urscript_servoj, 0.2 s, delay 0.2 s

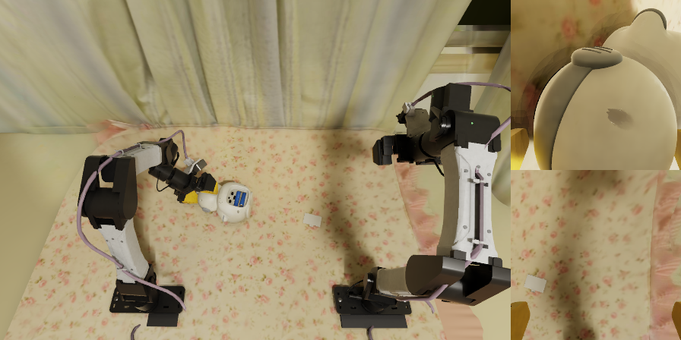R joints -12 77 97 -83 -6 -12, 279 -349 297, 47 2 -88, 3 -100 -1, 94. L joints -4 111 70 -57 47 10, 306 172 51, -13 -72 -68, -11 -67 73, 94. Camera -169 -1 877, 57 1 -82, 1 -100 -1
servoj([-0.2078, 1.3457, 1.6885, -1.4415, -0.1100, -0.2084]) # right
rq_move(0) # right
servoj([-0.0623, 1.9349, 1.2165, -0.9865, 0.8212, 0.1669]) # left
rq_move(0) # left

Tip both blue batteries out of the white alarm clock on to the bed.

servoj([-0.0627, 1.9301, 1.2160, -0.9808, 0.8199, 0.1664]) # left
rq_move(110) # left
